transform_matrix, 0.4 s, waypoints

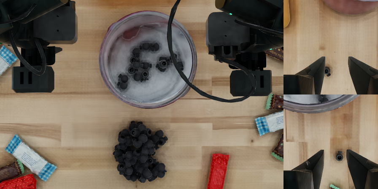R 100 -153 75, -2 28 -96, 100 1 -1, 28. L 106 140 77, -1 -29 -96, -100 0 1, 29. Camera 2 -1 713, 2 -1 -100, 0 -100 1
right matrix: -0.007 1.000 -0.017 0.100 0.960 0.011 0.281 -0.153 0.281 -0.014 -0.959 0.075; gripper: 0.028
left matrix: 0.007 -1.000 -0.011 0.106 -0.956 -0.004 -0.294 0.140 0.294 0.012 -0.956 0.077; gripper: 0.029

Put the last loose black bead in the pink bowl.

right matrix: -0.006 1.000 -0.016 0.108 0.979 0.009 0.203 -0.178 0.203 -0.015 -0.979 0.046; gripper: 0.029
left matrix: 0.001 -1.000 -0.014 0.118 -0.977 0.002 -0.214 0.177 0.214 0.014 -0.977 0.047
